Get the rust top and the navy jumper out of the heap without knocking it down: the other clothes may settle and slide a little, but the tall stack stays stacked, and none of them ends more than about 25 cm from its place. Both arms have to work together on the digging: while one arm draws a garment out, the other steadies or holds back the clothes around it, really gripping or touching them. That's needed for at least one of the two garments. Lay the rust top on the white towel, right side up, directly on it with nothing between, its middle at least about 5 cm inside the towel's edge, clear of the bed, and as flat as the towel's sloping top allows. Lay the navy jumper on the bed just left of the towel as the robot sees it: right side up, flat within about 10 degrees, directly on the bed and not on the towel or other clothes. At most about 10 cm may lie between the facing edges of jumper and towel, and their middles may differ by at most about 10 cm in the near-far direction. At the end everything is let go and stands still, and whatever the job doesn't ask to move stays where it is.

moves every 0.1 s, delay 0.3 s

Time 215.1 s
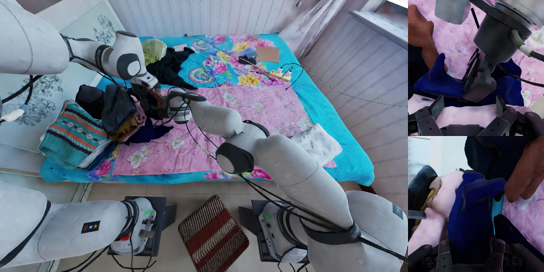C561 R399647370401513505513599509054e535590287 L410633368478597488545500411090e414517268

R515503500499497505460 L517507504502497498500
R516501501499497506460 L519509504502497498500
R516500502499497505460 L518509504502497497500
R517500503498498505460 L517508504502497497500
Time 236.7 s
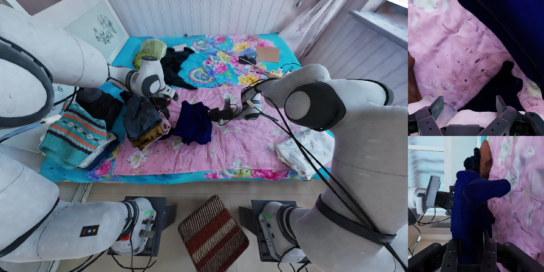C561 R499654370400507498507600506035e582555300 L431655372488599492556500417090e416524279

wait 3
L504501502
L507502504
R499506501497500496490 L510497507
R499513502494500492490 L511492508
R498516503492499489490 L509478510
R497515503492499490490 L509469511
R499512503495500493490 L507464512
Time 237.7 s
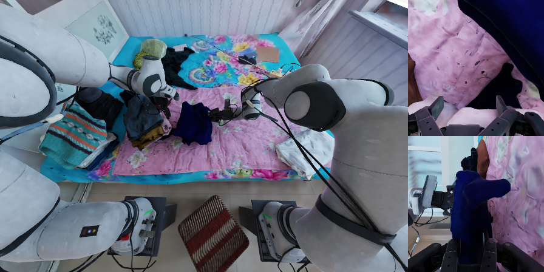C561 R499657370401513497513599502035e581554300 L433654374488599492556500417090e417524279

R500508501497501496490 L506467510
R501507501497501497490 L503469511
R500504501 L504482507
R499503501499500498490 L504480507
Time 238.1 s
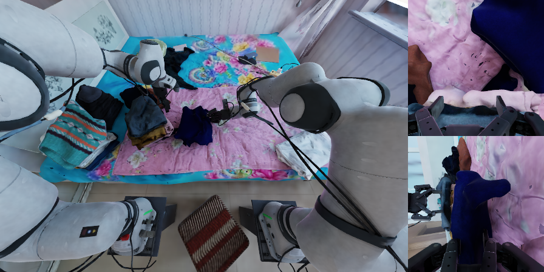C561 R498662371403524496524597494035e578554299 L434640378487599492556501417090e417523277

R500504501499500498490 L505477508
R500505501498500497490 L504465512
R500505500 L504477507
R500504500500500499518 L501482508
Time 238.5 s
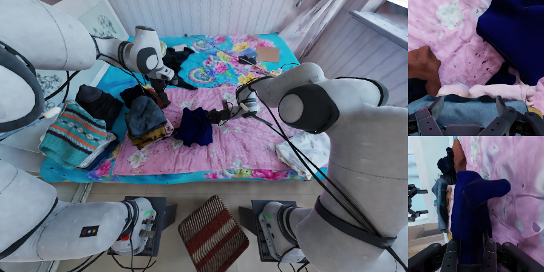C561 R498664371404526496527596492035e577554299 L433630381488599493556501417090e417522276

R500504500500500499519 L498479511
R500504500500500499519 L497471513
R500504500502500498529 L492475513500500499500
R500505500503501497519 L487482515501501498500
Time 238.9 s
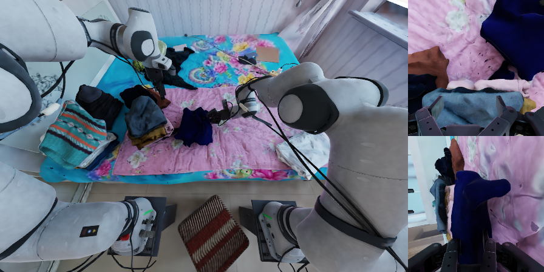C561 R498664371404527495528596491042e576554298 L432619385488599493556501417090e417522276

R500504500503501497517 L486487515
R500504500502501498508 L483490513502501498490
R501505501502502499500 L480494514504502499490
R501505501 L476495515504502499492
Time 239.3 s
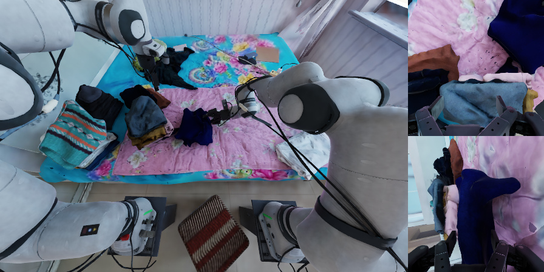C561 R498665371405530497530595494071e576553298 L424610390488599494555501417090e415522277

R501504500 L474496514503501499495
R500502500 L476498515503501498494
R500502501 L472500517504502498495
L484501511503501498500
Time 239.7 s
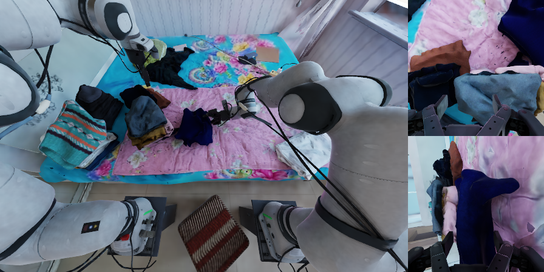C561 R498665371405531498531595495071e576552298 L414607394489599498553504415079e412523277

L487500511502501498494
L482498514503502499494
L469498518504502498495
L482501511502501498500
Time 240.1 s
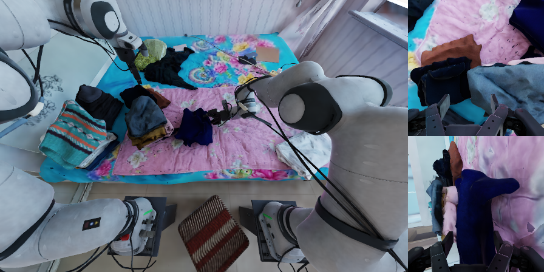C561 R498665371405531498531595495071e576552298 L404606398490599502551507414072e409523278

L488501511502501498494
L482499514503501499494
L471498517504501499495
L482500512502501498500
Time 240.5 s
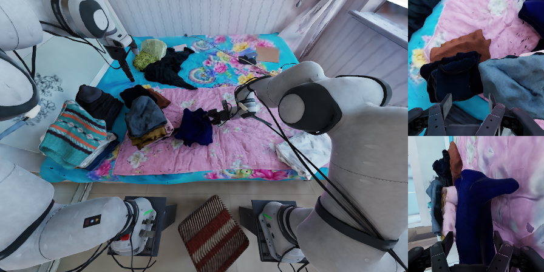C561 R498666371405531499531595495071e576552298 L393605403491599505550509414066e406525280

L492500511502501498493
L492499510502501499493
L487500510502501499495
L492501509
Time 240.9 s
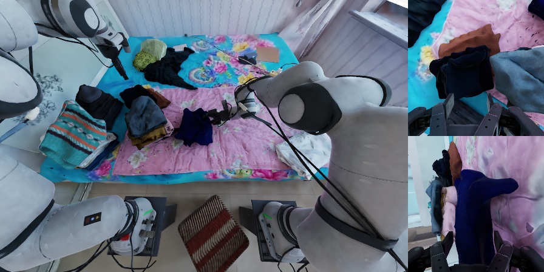C561 R498666371405531499531595495071e576552298 L383604407492599508549511413060e403527282

L496501508
L498500507502500499500
L497501506
L498501506
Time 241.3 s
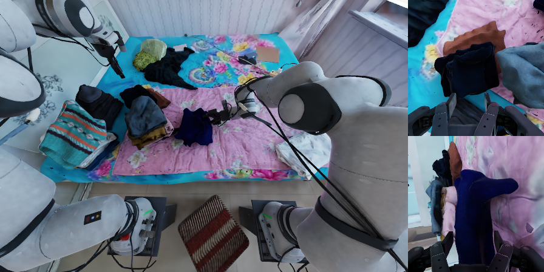C561 R498666371405531499531595495071e576552298 L377604409492599510548513413054e401529283

L498501506
L498501507501501498500
L500501505
L503501504
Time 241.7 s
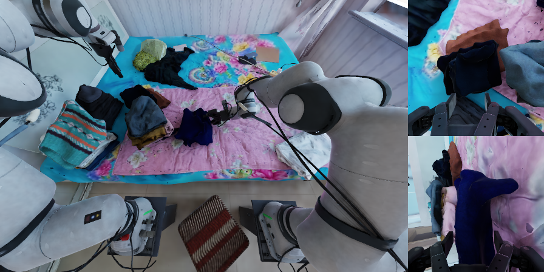C561 R498666371405531499531595495071e576552298 L374604410492599511548514413054e400529284

L506501503
L505501503
L504502503
L504502503
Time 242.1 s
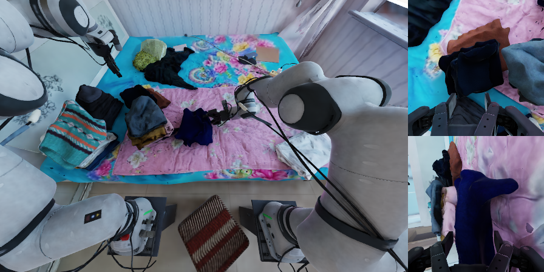C561 R498666371405531499531595495071e576552298 L373604411493599511547513413054e400530284

L504501503
L504501503
L504501503
L504501503
L504501503
L504501503
L502501502
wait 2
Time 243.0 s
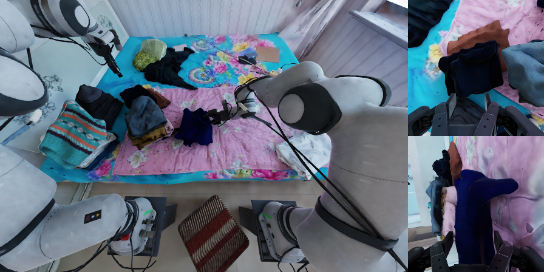C561 R498666371405531499531595495071e576552298 L374604411494599512547513413054e400530285

hold
R497502501501500497500 L491509494501497498500
R494504502501500495500 L482517487500493496500
R489503500500500495500 L476523482500492495500
R488501499 L479520483500493495500
R490501499 L482519484501493495500
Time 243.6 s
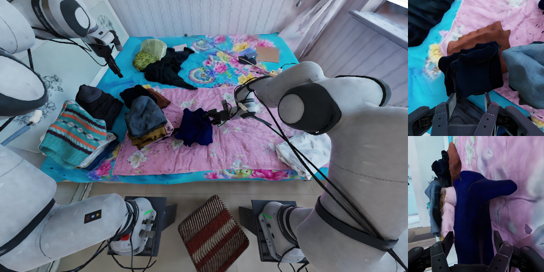C561 R497667372406534500534594496071e575552297 L371607409496599512552512416054e398530284

R491500501 L480520483500492495500
R491501500 L479520484500493495500
R491500500 L480519485500493495500
R495499500500500501460 L482520486501493495500
